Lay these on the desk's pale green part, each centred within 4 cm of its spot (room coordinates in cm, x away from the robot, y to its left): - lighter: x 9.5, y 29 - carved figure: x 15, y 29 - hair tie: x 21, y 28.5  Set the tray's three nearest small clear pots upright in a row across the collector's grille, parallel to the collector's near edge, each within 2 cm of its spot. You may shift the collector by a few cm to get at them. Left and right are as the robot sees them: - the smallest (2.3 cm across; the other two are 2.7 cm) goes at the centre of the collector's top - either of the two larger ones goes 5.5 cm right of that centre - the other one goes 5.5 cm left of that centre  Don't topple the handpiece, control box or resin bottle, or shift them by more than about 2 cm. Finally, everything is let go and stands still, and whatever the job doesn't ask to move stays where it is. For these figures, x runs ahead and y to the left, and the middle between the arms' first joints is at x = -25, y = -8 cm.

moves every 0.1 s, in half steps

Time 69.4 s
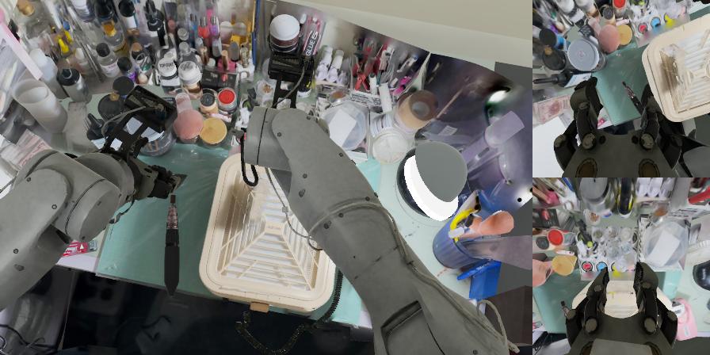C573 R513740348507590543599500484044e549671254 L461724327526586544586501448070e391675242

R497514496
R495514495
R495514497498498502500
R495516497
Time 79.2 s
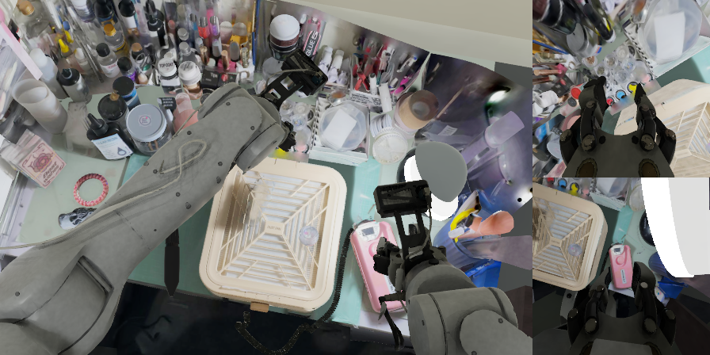C573 R550722297492583555599500514036e611676208 L508741352522589540569514429045e443671268

L505512505500498498495
L505510505
L505510505500496498500
L505510505
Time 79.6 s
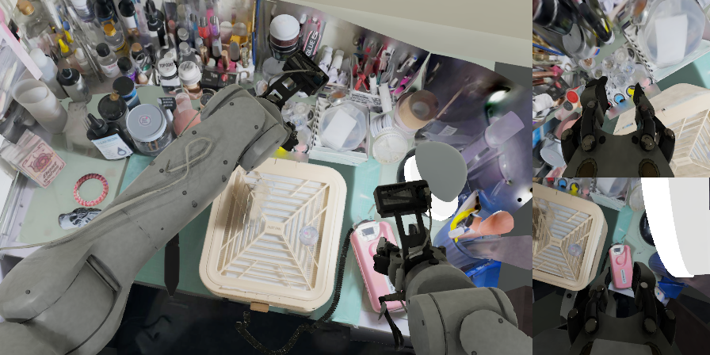C573 R550722297492583555599500514036e611676208 L509743353523589540570513430042e445671268

L505510505502498498500
L503510508
L503512506500496498500
L503510506
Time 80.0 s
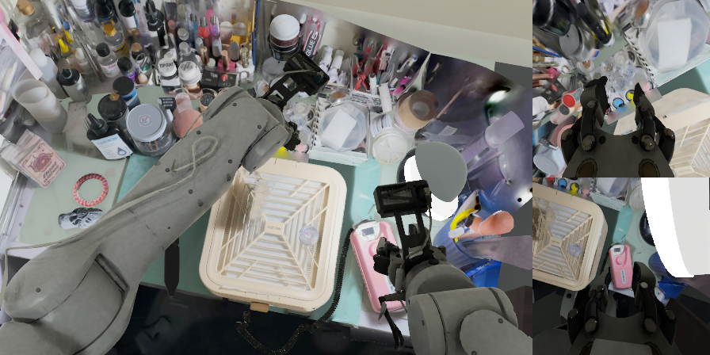C573 R550722297492583555599500514036e611676208 L510745354524588541572512431042e448670268

L505510505502498498495
L503512504502498498495
L500514502
L498516500
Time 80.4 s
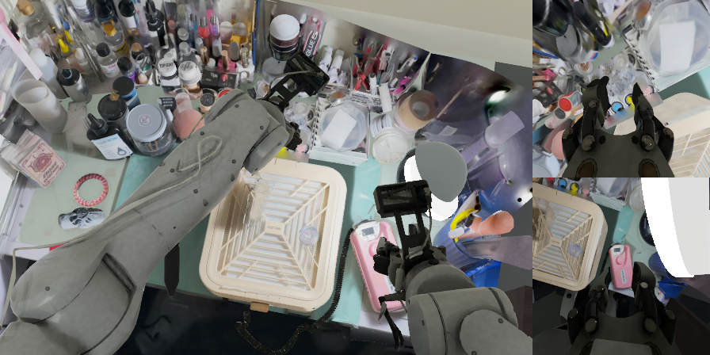C573 R550722297492583555599500514036e611676208 L511748355525588542573512432037e450670268

L498514500
L500512500
L500510500
L500508500
